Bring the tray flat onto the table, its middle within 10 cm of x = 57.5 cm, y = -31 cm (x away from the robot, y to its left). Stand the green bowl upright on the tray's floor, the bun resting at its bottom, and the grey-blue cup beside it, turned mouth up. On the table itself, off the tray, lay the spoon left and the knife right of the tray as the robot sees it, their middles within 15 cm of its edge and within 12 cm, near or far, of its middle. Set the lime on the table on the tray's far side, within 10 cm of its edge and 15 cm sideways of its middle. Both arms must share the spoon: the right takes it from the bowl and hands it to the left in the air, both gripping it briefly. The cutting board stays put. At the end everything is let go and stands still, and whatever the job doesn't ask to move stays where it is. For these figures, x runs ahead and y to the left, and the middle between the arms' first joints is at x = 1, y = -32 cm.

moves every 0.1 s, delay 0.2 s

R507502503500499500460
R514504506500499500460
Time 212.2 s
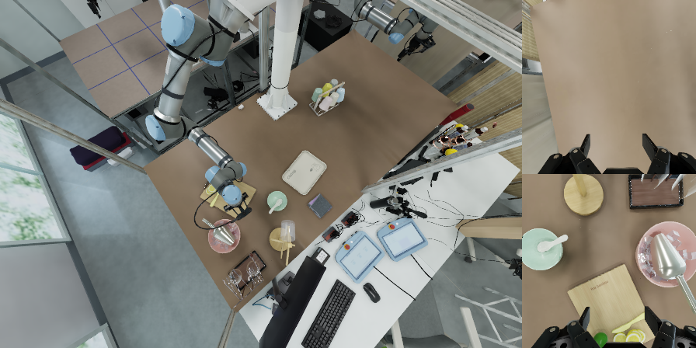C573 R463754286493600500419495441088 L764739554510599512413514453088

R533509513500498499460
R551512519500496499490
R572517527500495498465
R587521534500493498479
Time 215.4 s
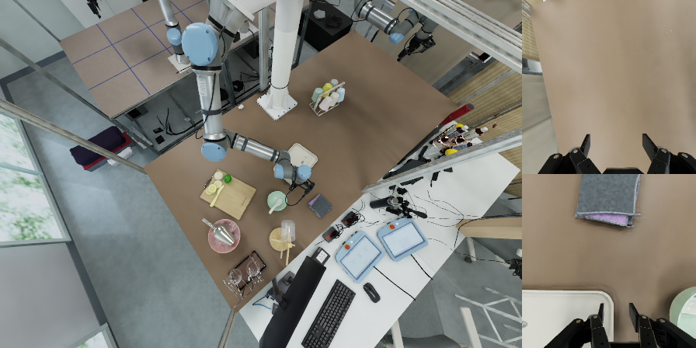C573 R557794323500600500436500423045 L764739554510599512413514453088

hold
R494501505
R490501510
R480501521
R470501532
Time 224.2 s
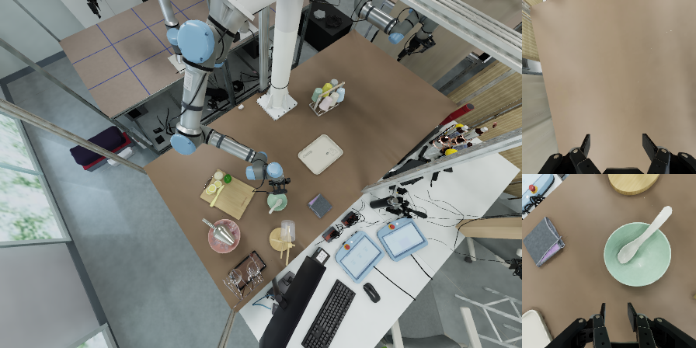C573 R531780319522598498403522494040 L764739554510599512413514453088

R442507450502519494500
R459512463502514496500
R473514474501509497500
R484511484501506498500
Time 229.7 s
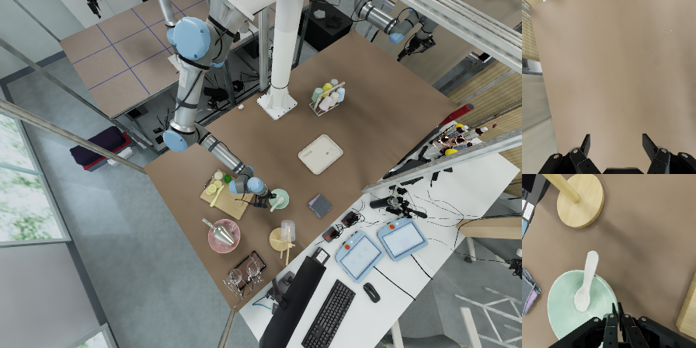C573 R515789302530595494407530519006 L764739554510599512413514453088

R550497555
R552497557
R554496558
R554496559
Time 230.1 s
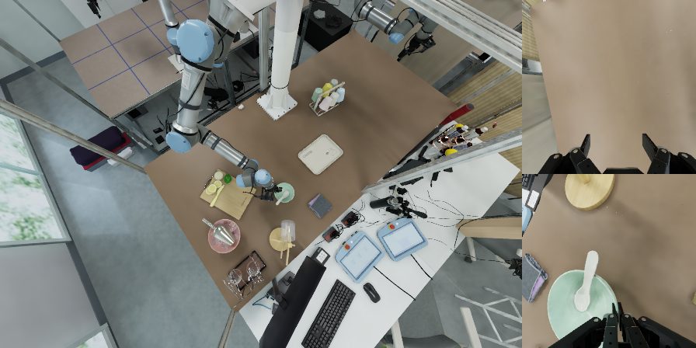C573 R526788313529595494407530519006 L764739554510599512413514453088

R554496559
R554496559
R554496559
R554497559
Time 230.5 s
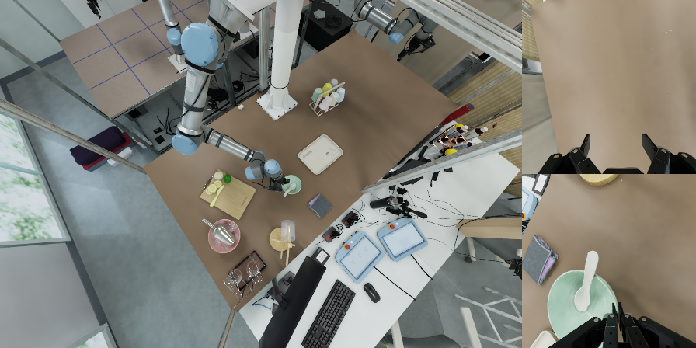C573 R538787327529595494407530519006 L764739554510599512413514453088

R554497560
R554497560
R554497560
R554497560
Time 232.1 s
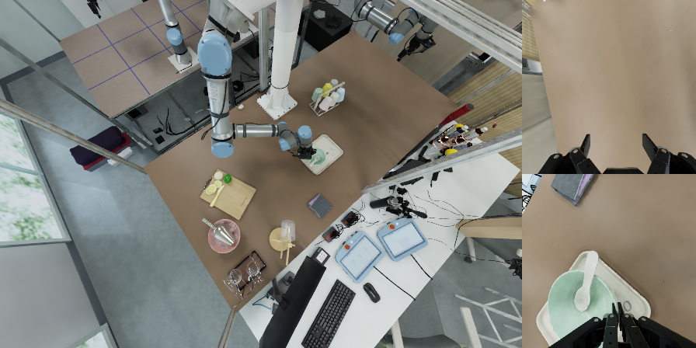C573 R585789379529595494406530518005 L764739554510599512413514453088

R504514505
R503509503500500500530
R502506503500500500530
R502504503500500500530
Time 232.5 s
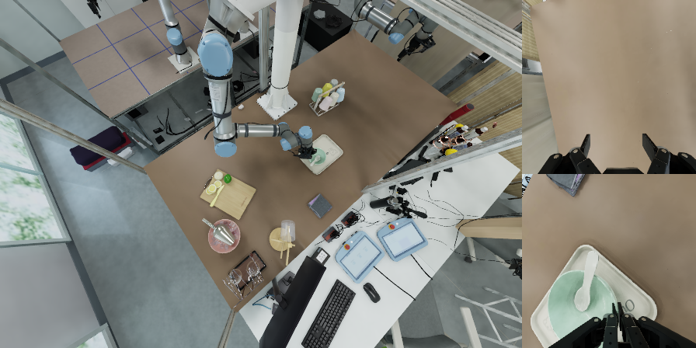C573 R587793381529595494406530518005 L764739554510599512413514453088

R501503502500500500530
R501502502500500500523
R501502502500500500509
R501501502
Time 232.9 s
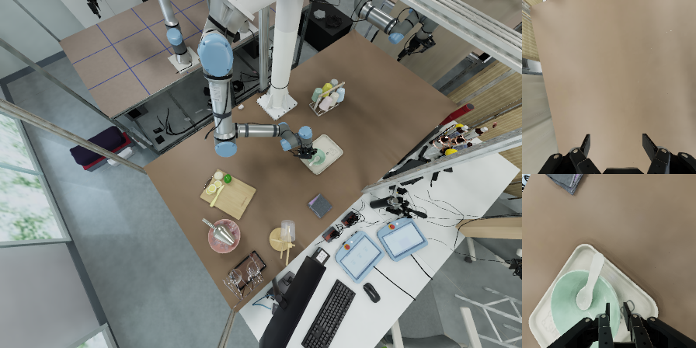C573 R588794381529595494406530518031 L764739554510599512413514453088

hold
hold
hold
hold
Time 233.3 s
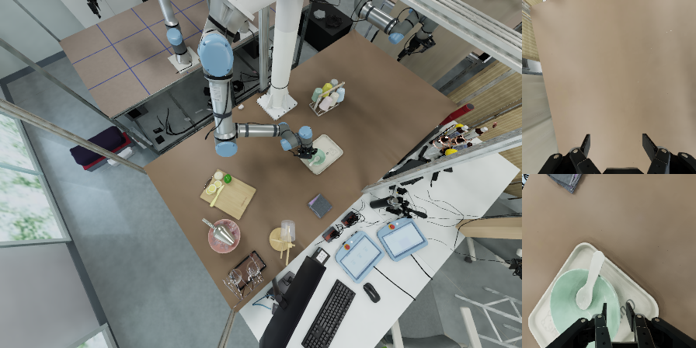C573 R588795381529595494406530518035 L764739554510599512413514453088

hold
R498493499 L493500497499502501460
R496487499 L487500494499503501460
R494473493504504501500 L469499487497507502460
R492461486507508502500 L454499480495511503490
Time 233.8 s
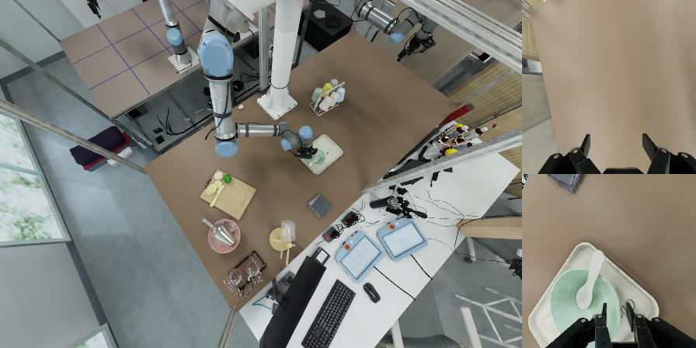C573 R588795382529595494406530518035 L763739554509599512413514453088

R492451472514517505507 L433498472493515505471
R492444461519525508507 L418498465491519506487
R496450450525532510507 L406497460490522507500
R500457443528537511507 L399497458489523508500
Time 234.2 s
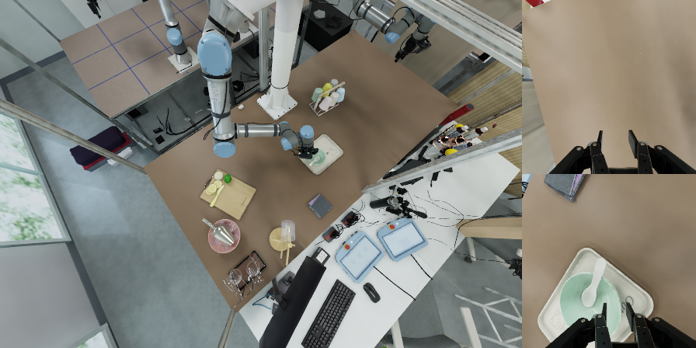C573 R586787379527596498407527526035 L753739550508599508409510460048

R503474446527536511500 L395497456488524508500
R504487451524532510500 L393496456488524509500
R505498464518524507500 L393496456488525509500
R505505476512516505500 L392496456488525509500
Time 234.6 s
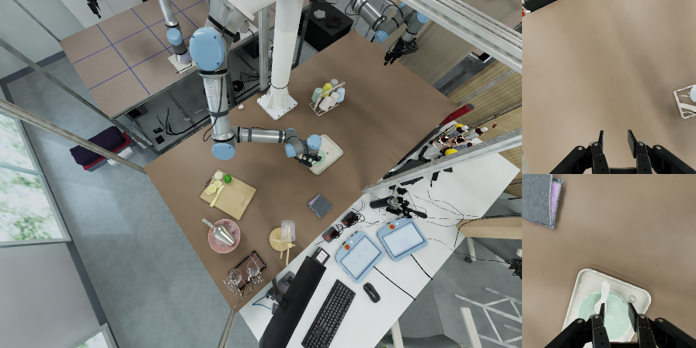C573 R586777367520597512417510555042 L730739540502600498403502477045

R504506486507509502500 L400496460489523508500
R502505492504505501500 L408497463490521507500
R501503496502503500500 L426497471492517506500
R501501497 L442498478494513505500
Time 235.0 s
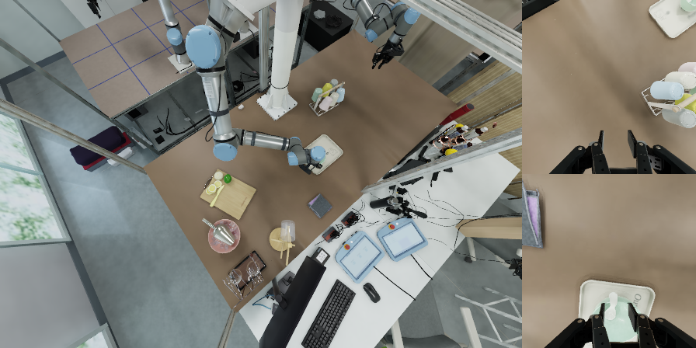C573 R587777360518596521427499568042 L705738529494599488400494498045

R501500498 L462498486496508503500
R500499498 L477499492498505502500
L488499496
L494499498
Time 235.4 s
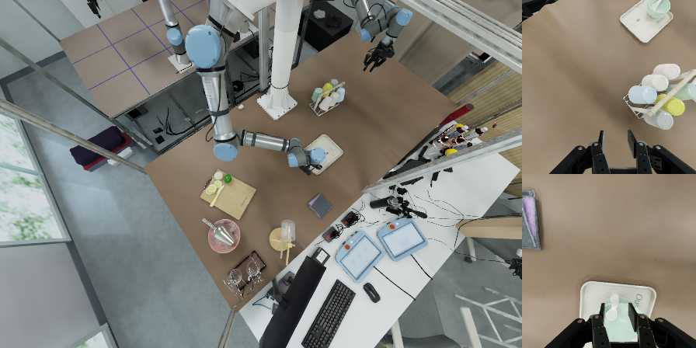C573 R587778359518596522428498569042 L690738523488598484401490510045

L497499499
L498499499
hold
hold
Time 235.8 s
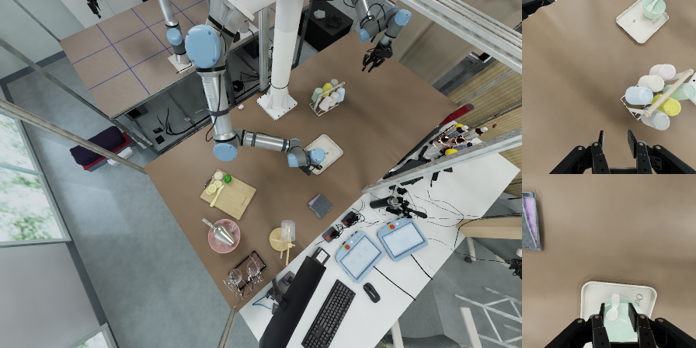C573 R587778359518596522428498570042 L688738522487598484401489512045

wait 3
R500503501
R501506502
R502512503501499499500 L496501494
R503518505 L492502487499501500500
R505523506 L480505470497503500500
R506526508 L470507455496504500500
R506525507 L457509436494506500500
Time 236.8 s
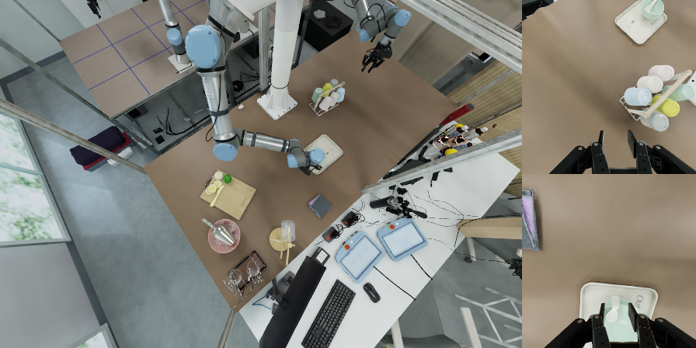C573 R587780359519596522428498569042 L687738521487598483401489513045

R506523507 L448511422493507500500
R505517506 L441513412492508500500
R504513505 L436513407492509500500
R503508504501499500460 L434514404492509500500
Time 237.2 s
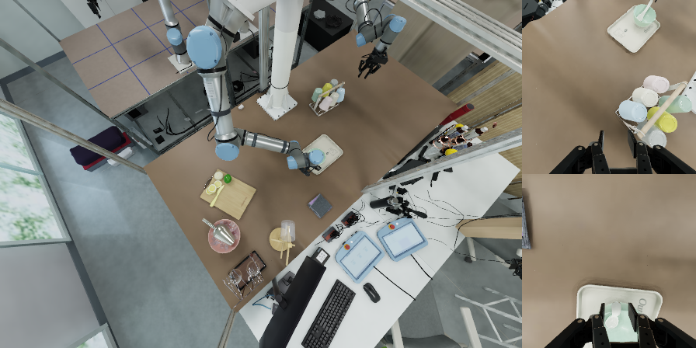C573 R588786361519596523428498569042 L678739507486597480402490518045

R503505503501499500460 L432514402492509500500
R502503502501499500460 L432514402492509500500
R502502502 L432514401492509500500
R502501502500500499466 L432514401491509501500
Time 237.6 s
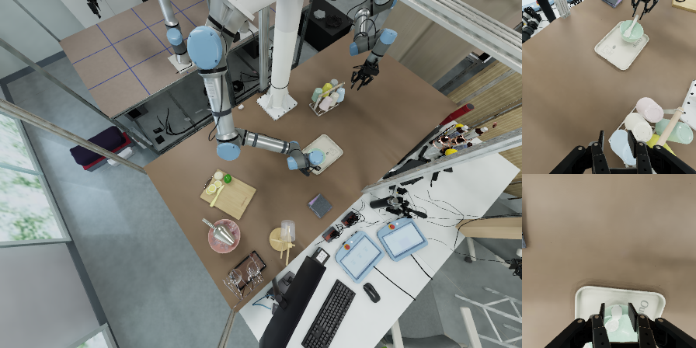C573 R589788361519596523427498569038 L662743484484595474404491526045

R502501502500500499480 L432514401491509501500
R502496503500500499483 L431513401491509501500
R501491503500500500483 L431513401491509500500
R503478511501497499483 L431513401492509500500
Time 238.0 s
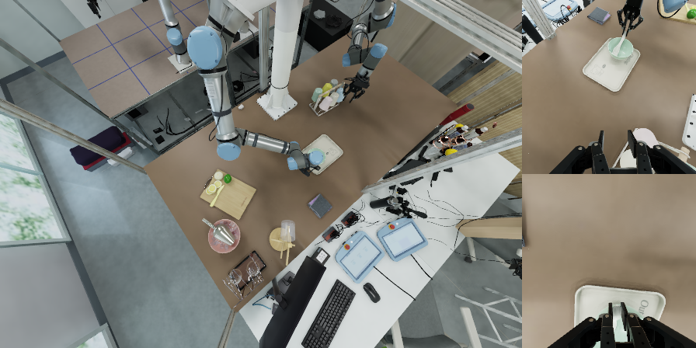C573 R589788361519595523427498568017 L646746460482593469406493534045

R506465519503495498490 L431513401492510500500
R511453536506490496490 L431513401492510500500
R515443549508486494490 L431513401491510500500
R519443560510483492490 L436512408492509500500
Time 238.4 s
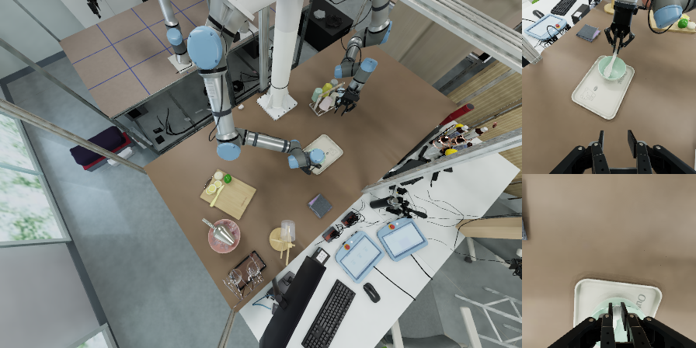C573 R590784364520595525426498567017 L630749436479591464409495542045

R521445566511481491490 L441512414492508500500
R519455558509483492490 L452509431494506500500
R515465549508486493490 L462507446495505500500
R510477533505490496490 L475505465497503500500
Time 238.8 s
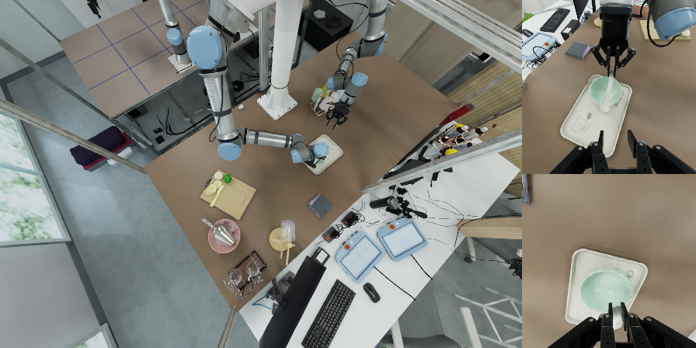C573 R594771377521591535418498556017 L614752413476588459413498549045

R506486521503494497490 L485503479
R503492511502497499490 L492502489
R502496506 L496502494
R501497503 L498501497
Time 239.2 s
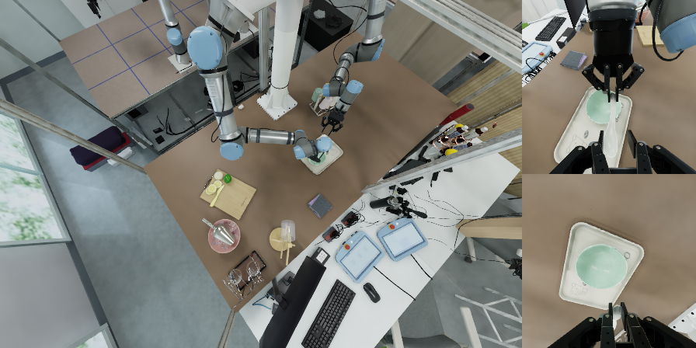C573 R597765386521589541412499548017 L607753403474587458414500552045

R501498502
hold
hold
hold
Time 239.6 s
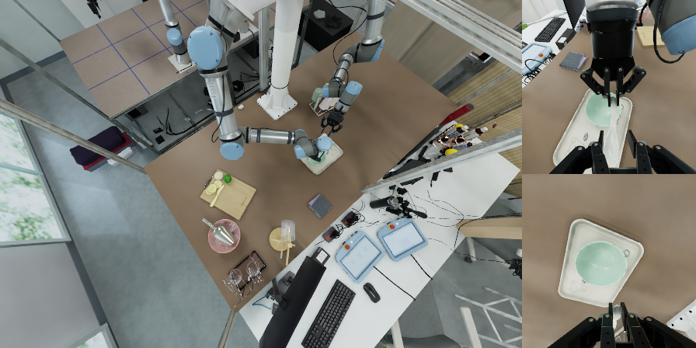C573 R598764387521588542412498548017 L606754402474587457415500552045

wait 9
L499504498
L498507496
L495515491
L492522487
L489527482
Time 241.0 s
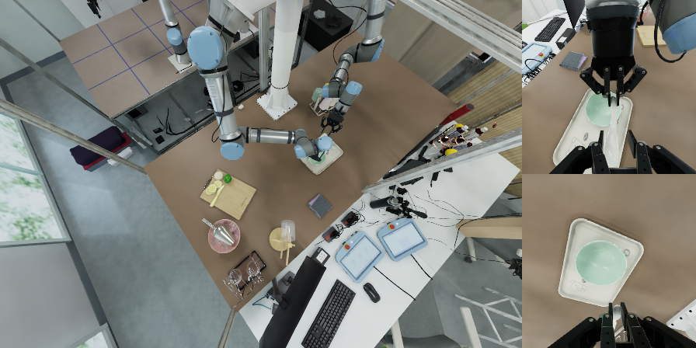C573 R598764388521588542412498548017 L607755402474587457414500552045

L487531480
L488529482
L489526484
L492519488
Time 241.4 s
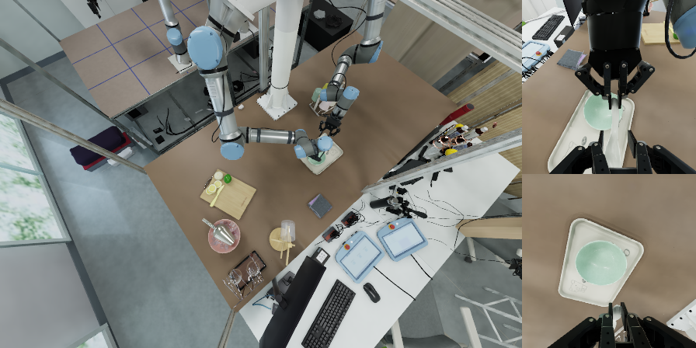C573 R598764388521588542412498548017 L605761399474587458414500552045

L494513491
L496508494500500500460
L497504496500500500460
L497502497500500500460
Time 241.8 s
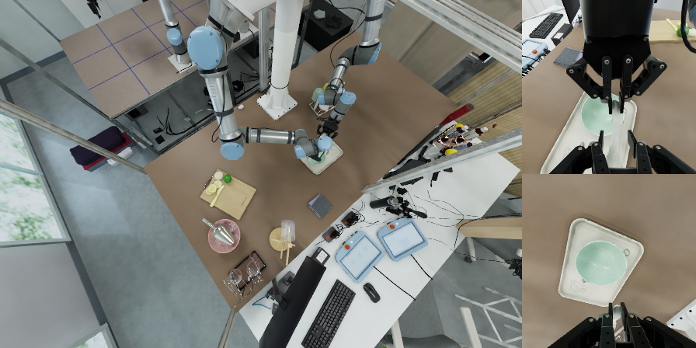C573 R598764388521588542412498548017 L603766396474587458414500552045

L497501498
L498500498500501500469
L498500499500501500483
L498499499500500500483
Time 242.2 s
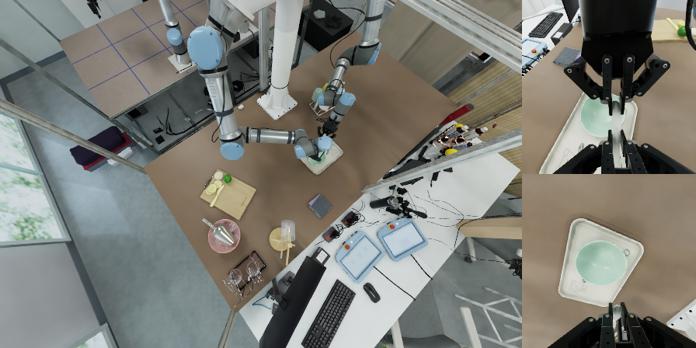C573 R598764388521588542412498548017 L603767395474587458414500552017

L499499499500500500483
hold
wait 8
R500499501500500499525
R500499501500500499525
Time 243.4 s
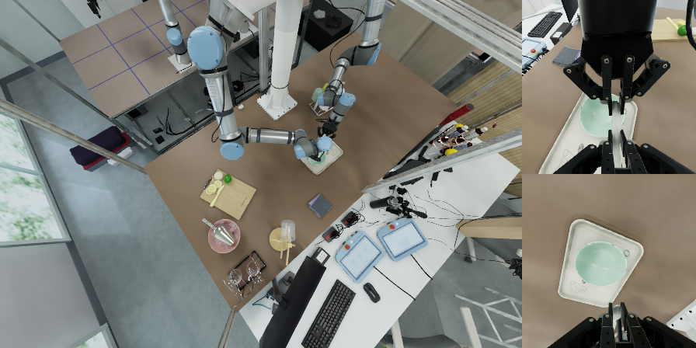C573 R598764387521588542412498548017 L603767395474587458415500552017

R500498501500500499525
R500498501500499500525
R497494498500499500523
R493490495499499500508
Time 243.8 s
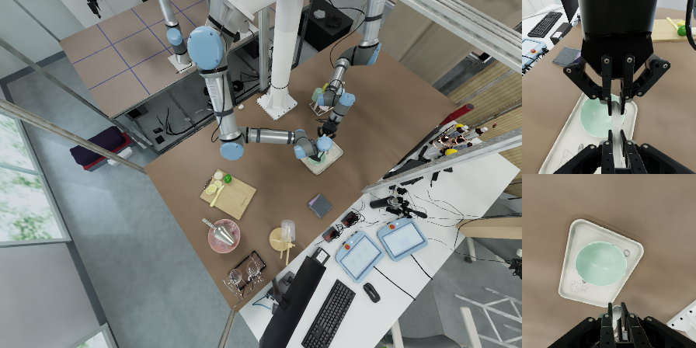C573 R597764387522588542412499548026 L602767395474587458415500552016

R478484489499498500540 L507501502501497501490
R464479482498497500540 L514503503502494501490
R442479476496495500540 L533508505504485501490
R424480471495492500540 L551514507507476500490
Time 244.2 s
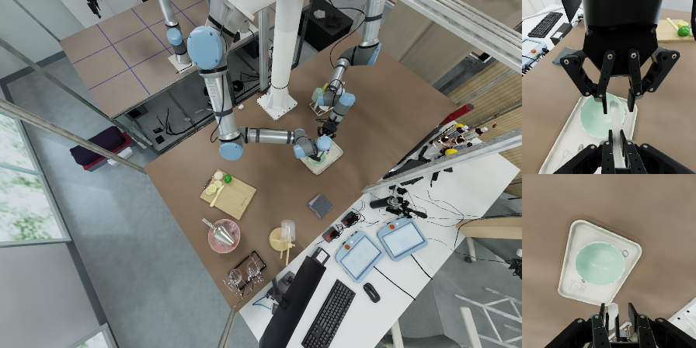C573 R595762387521588542412499547042 L602767395474587458414500551016

R409486468493489501539 L573520510510464500490
R400492466492487501525 L589524512513455500490
R395499465490484501510 L598528514516447500490
R392503465489482501506 L604530516517441501490
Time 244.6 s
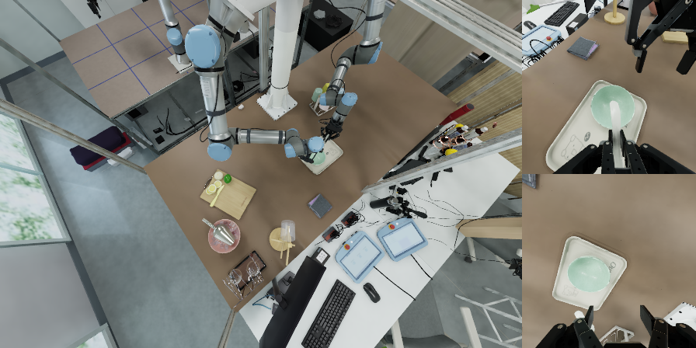C573 R579758380518590539409501541080 L612769396481589458406497535016

R391507465488482501500 L603531516517439501490
R390510465488482501500 L603533517518439501490
R390512465489482501500 L598537517516445500490
R390513465489483501500 L594540516514452500490
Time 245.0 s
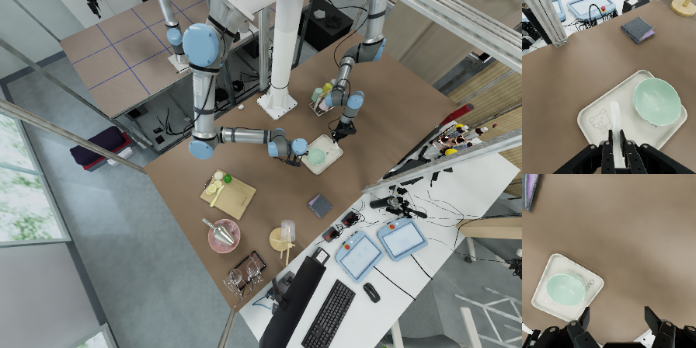C573 R553758372513593534404503528088 L636776399498594466401494489016

R390514465489483501500 L580545513511463500490
R390514465490484501500 L569550511508472500490
R391515465490484500500 L550550508506481500490
R391515465490484500500 L535549505503487500490
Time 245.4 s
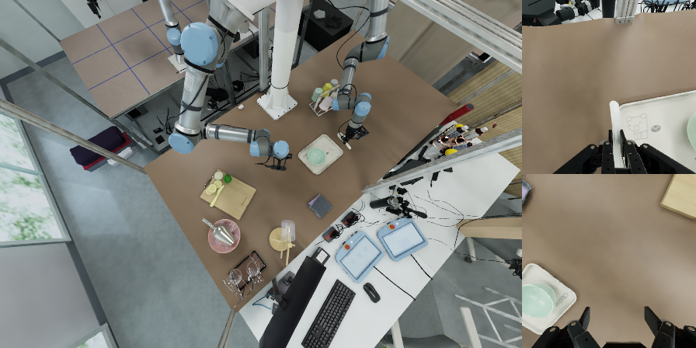C573 R527762364508596526401504513088 L658786403509598480414498449016

R391515465490484500500 L521541503502493500490
R391515465490484501500 L513533502501496500490
R391515465490484501500 L507524502
R391515466490484501500 L502517502
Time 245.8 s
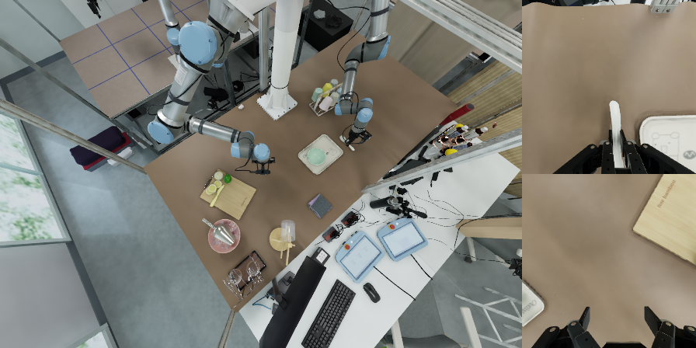C573 R501766355504598519400505499088 L667797404512598485421500439016

R391516466490484501500 L501511501500499500521
R390516466490485501500 L500507501500500500521
R393520466490485501500 L500505501500500500521
R396523468491486501500 L500503501500500500521
